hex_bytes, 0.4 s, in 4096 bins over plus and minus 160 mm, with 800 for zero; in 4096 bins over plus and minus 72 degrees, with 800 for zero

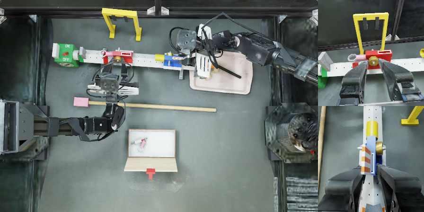R 78 784 232, -61 80 3, 7 2 100, 14. L -124 794 228, 7 23 97, 100 0 -7, 21. Camera 897, 1 99 10, 100 -1 0

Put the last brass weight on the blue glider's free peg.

800800800800800800FFF7FF80478F800800800FFF
